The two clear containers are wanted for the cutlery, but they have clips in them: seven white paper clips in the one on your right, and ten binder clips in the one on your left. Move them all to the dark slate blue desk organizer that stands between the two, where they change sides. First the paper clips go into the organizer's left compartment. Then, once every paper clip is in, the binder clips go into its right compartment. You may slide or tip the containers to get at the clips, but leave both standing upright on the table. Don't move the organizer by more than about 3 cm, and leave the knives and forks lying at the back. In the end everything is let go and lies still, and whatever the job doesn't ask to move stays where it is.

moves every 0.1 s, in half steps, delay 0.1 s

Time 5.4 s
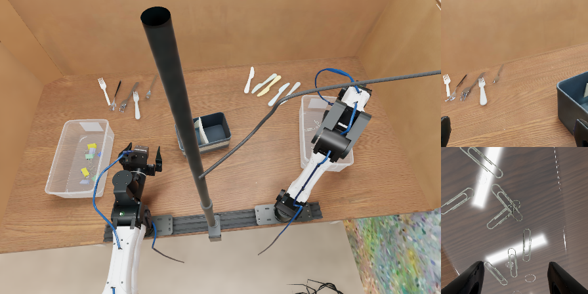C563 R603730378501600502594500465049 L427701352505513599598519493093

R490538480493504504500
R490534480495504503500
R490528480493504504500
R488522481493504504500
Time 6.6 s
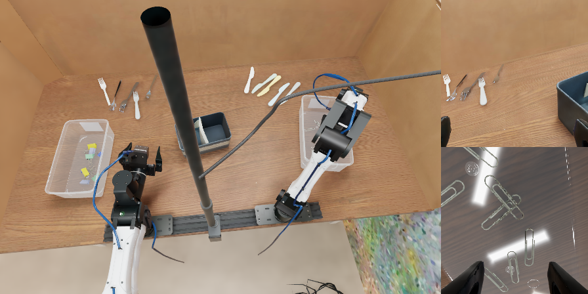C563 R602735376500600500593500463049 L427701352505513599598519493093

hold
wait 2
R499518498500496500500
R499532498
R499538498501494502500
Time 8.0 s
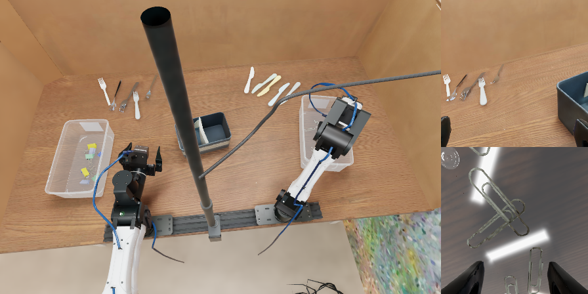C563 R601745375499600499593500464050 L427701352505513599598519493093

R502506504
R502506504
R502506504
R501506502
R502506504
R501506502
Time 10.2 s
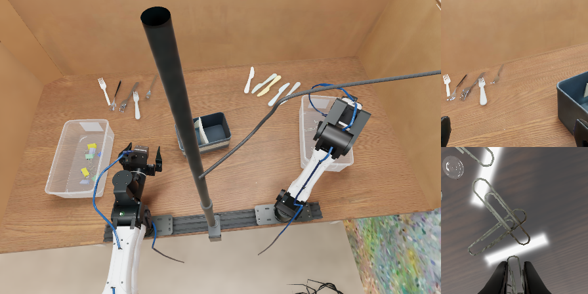C563 R602745376500600501594501466012 L427701352505513599598519493093

R497506495496500502495
R497506495496500502495
R497506495496500502495
R497506495496500502495
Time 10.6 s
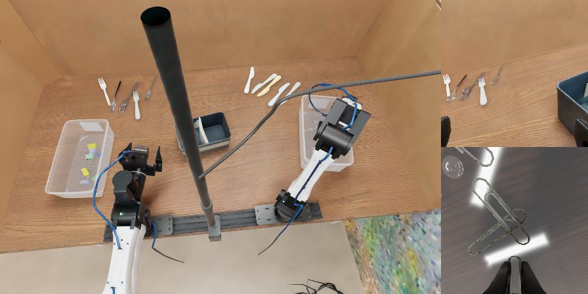C563 R602745376500600501594500466009 L427701352505513599598519493093

R497506495496500502506
R497506495
R497494495
R497482495
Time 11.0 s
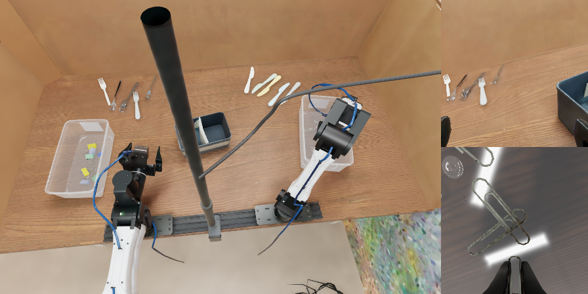C563 R602745376500600501594500466009 L427701352505513599598519493093

R498438496
R502394499
R516352523515500490500
R528324542531500482500
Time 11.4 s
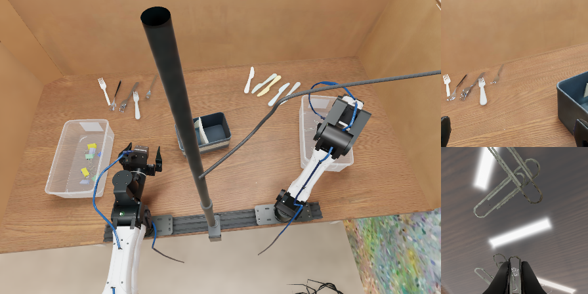C563 R598741370494599491594503466009 L427701352505513599598519493093

R525358539531500482500
R518390531527498486500
R508414520519498493500
R507428519517498494500
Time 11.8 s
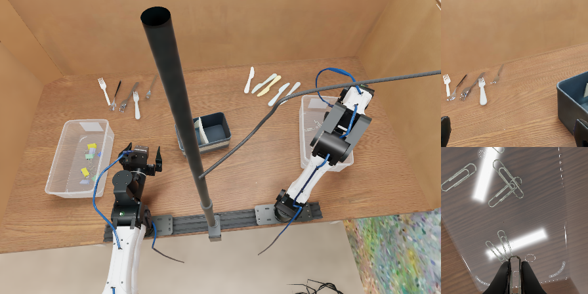C563 R601726373499600499594501466009 L427701352505513599598519493093

R510432524520500490500
R507440523518500491500
R507444521516500492500
R507446521517500494500
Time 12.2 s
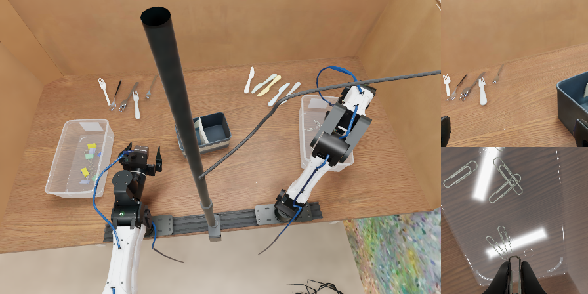C563 R601724373499600499594501466009 L427701352505513599598519493093

R507446521517500494500
R505452518514500493500
R501470511510500497500
R498490505
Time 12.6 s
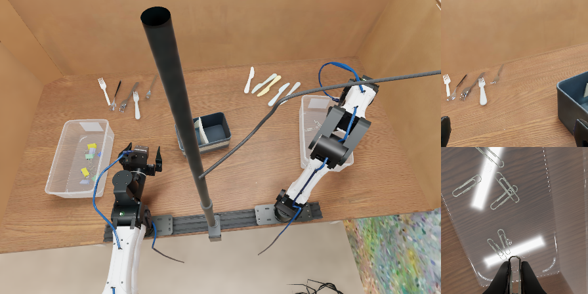C563 R603718375503600506594499466009 L427701352505513599598519493093

R496502502
hold
hold
hold
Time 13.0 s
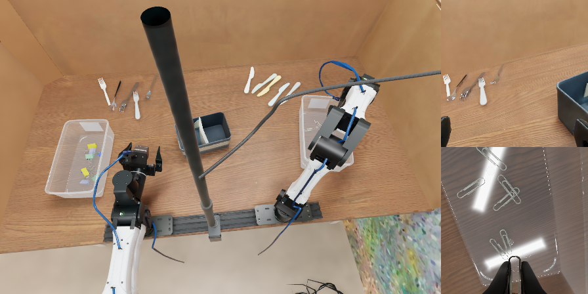C563 R602717376503600507594500466009 L427701352505513599598519493093

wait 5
R486480498
R473456496
R451452496501496497500
R433454501506492495500
R415468496506490495500
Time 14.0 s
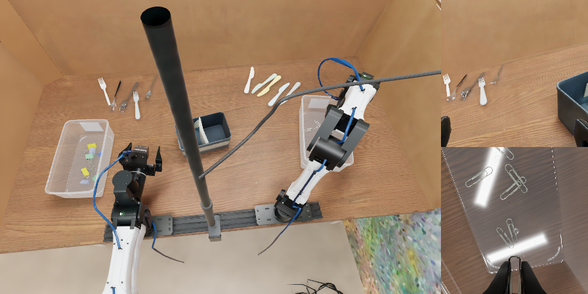C563 R598712374501600505595500467009 L427701352505513599598519493093

R406492483499492498500
R406508474494492501500
R408512473494492501500
R408510473497494499500
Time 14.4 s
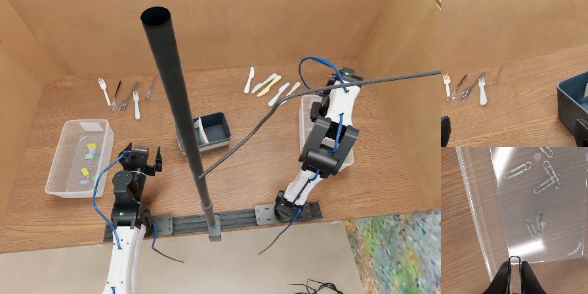C563 R583708374502600508597500475009 L427701352505513599598519493093

R408508475498494501500
R412508478499494498500
R413510480499494498500
R415510479499494498500
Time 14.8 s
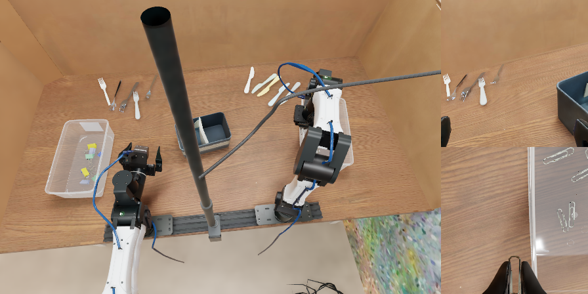C563 R568708372500600508598501482009 L427701352505513599598519493093

R417510478499496498500
R418510477498496496500
R418510477498496496500
R420512476498496496500
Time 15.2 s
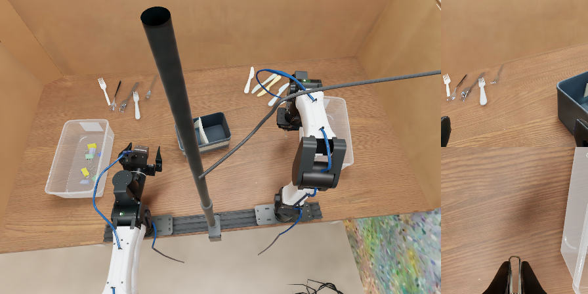C563 R553708370499600509599502490009 L427701352505513599598519493093

R422512475498496496500
R424512474497498495500
R425512476499498494500
R425512476499498494500
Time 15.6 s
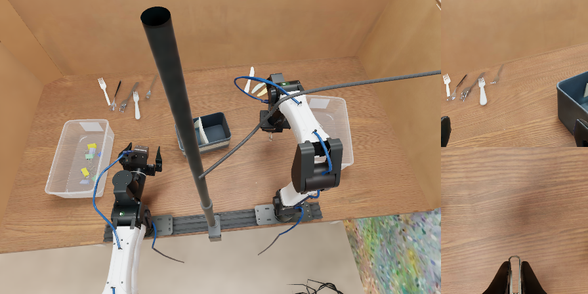C563 R538708368498600509600502497009 L427701352505513599598519493093

R427512477499498494500
R426512479500498496500
R425512485500498496500
R423512490500496496500
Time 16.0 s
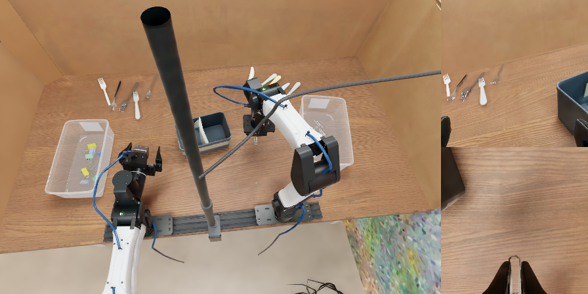C563 R524708364498600508600502503009 L427701352505513599598519493093

R419508496502496495500
R417504500504496495500
R418504502504496495500
R419506504504496495500
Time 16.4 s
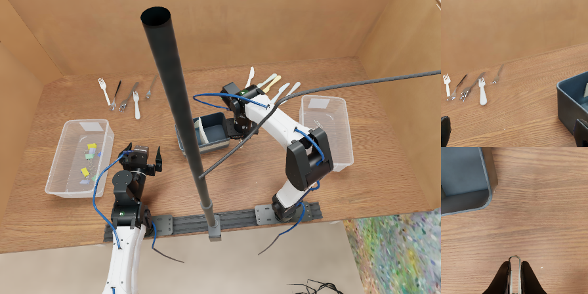C563 R510709362498600507599502510009 L427701352505513599598519493093

R418508506504496495500
R418508506504496495500
R418508511504494495500
R417508513504494495500
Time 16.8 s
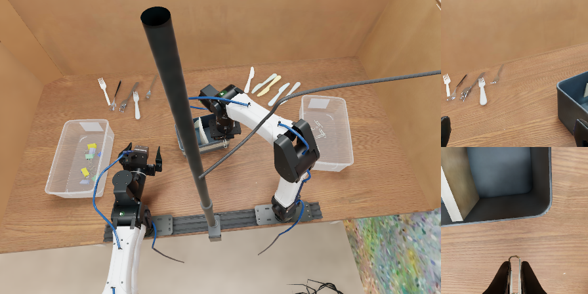C563 R495709362497600508599502516009 L427701352505513599598519493093

R420508514504494494500
R424512523504492494500
R425514534504492495500
R432514537504492494500
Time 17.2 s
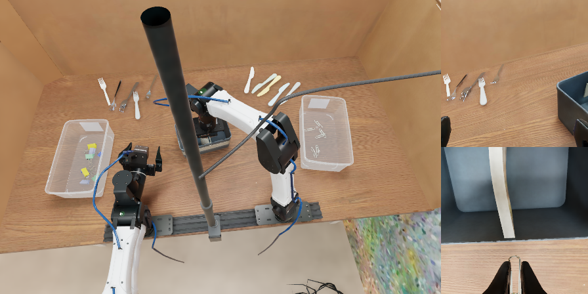C563 R481709366496600508598502521009 L427701352505513599598519493093

R455512526504494494500
R462514522504494494500
R466512522504494494500
R464514525504492495500
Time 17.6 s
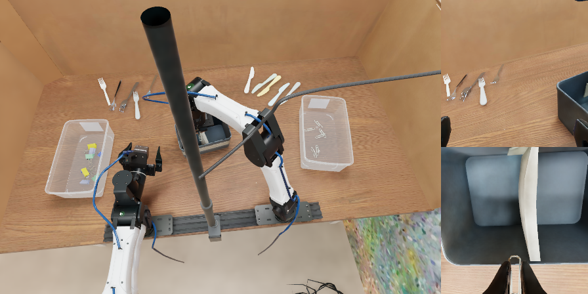C563 R473709371496600508597502523009 L427701352505513599598519493093

R470516520504492494500
R474516515504494494500
R478514514504494494500
R480514510504494494500
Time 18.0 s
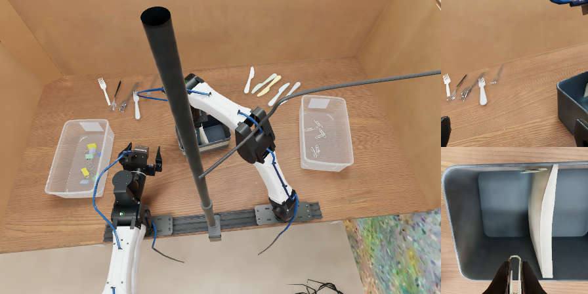C563 R468710374495599509597502524009 L427701352505513599598519493093

R482514509503494492500
R486516507503494492500
R486516507504496494500
R488516506504496494500
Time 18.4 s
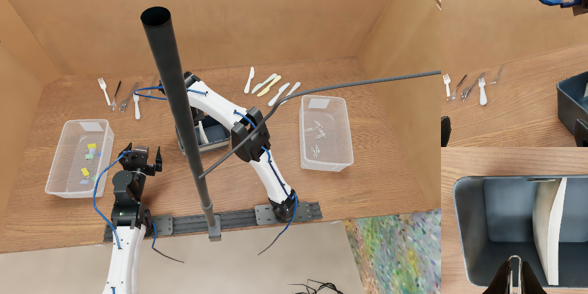C563 R466710376496600509597502525009 L427701352505513599598519493093

R490516503502496495500
R492516502501496493500
R496516500501496493500
R495516498502496495500
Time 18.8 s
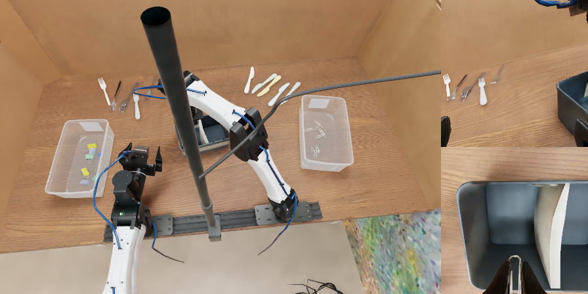C563 R465710377496600509597502526009 L427701352505513599598519492093

R496516497502496495500
R496516497502496495500
R497516499502498495500
R500514500
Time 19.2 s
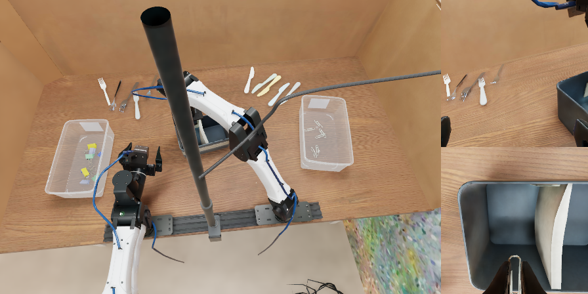C563 R464710377496600509596501527009 L427701352505513599598519492093

R503510501
R502506499
R504506498
R503506496
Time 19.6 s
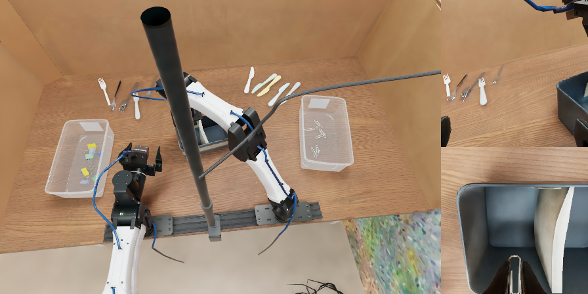C563 R464711377497599510596500527009 L427701352505513599598519492093

R503504496
hold
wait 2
R498530492497500499500
R495560487495502498500
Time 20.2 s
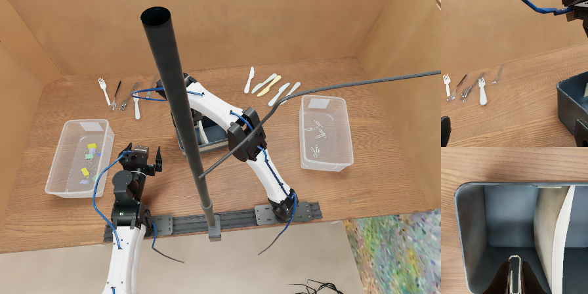C563 R464712377498599510596499527009 L427701352505513599598519493093

R494574480494504496500
R497566486495504498500
R498558492496506500500
R500552496496504500500
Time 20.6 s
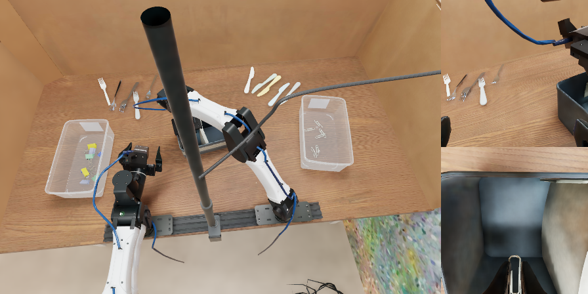C563 R463724375500600508596498527009 L427701352505513599598519493093

R501544497496504502500
R501536497
R501530497
R501520497
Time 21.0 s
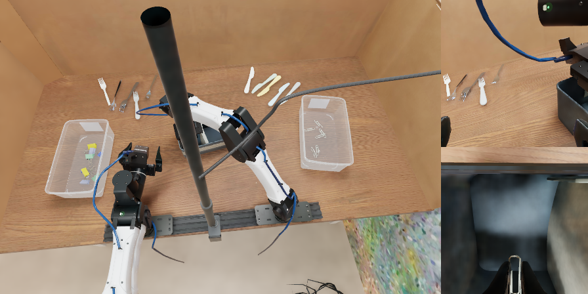C563 R463731375500600508596498527009 L427701352505513599598519493093

R501518497
R499518498
R499520498
R499522498
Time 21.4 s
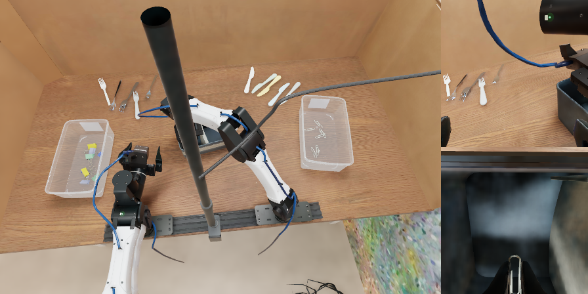C563 R463734375500600508596498527009 L427701352505513599598519493093

R499518498
R499512498
R499506498
R499504498
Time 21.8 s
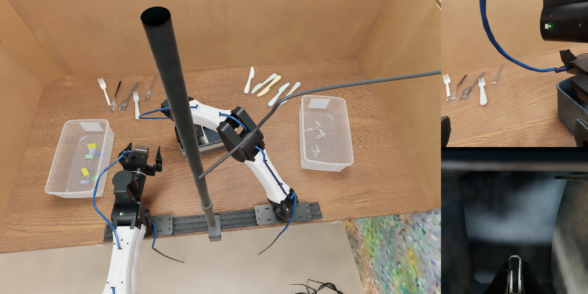C563 R464736375500600508596498527009 L427701352505513599598519493093

hold
hold
hold
hold
